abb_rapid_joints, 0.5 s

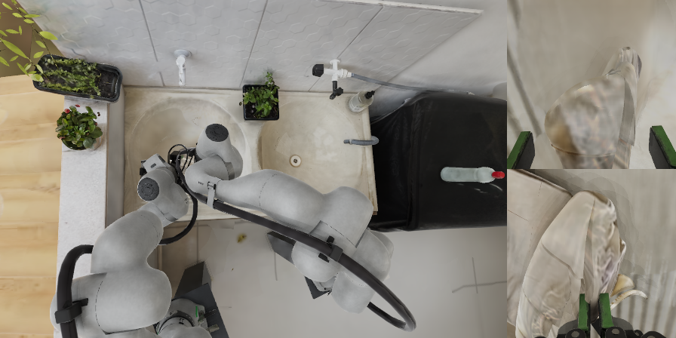R joints 35 33 -4 -112 32 140 119, 495 48 36, -16 25 -95, -91 33 24, 11. L joints 5 36 -24 -132 -21 183 -53, 550 111 -16, 24 -28 -93, 86 -39 34, 91. Camera 351 62 1170, 7 -20 -98, -37 -92 16
T_ROB_R: MoveAbsJ [34.8,32.5,-4.2,-112.4,31.5,140.3,119.4], vmax, fine, tool0;
T_ROB_R: g_MoveTo 10.6;
T_ROB_L: MoveAbsJ [5.2,36.4,-23.8,-131.5,-20.9,183.2,-52.9], vmax, fine, tool0;
T_ROB_L: g_MoveTo 90.8;

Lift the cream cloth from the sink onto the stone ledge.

T_ROB_R: g_MoveTo 0.1;
T_ROB_L: MoveAbsJ [4.8,38.4,-23.0,-129.7,-20.6,183.5,-51.8], vmax, fine, tool0;
